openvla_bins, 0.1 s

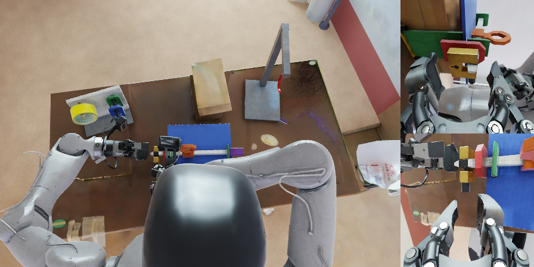R -126 114 1028, -35 -17 92, 92 9 37, 27. L -192 56 1112, 98 3 17, 17 -34 -93, 67. Camera 1224, 1 -35 -93

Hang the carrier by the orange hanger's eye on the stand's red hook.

134 122 123 134 135 126 60 116 126 124 128 122 130 145
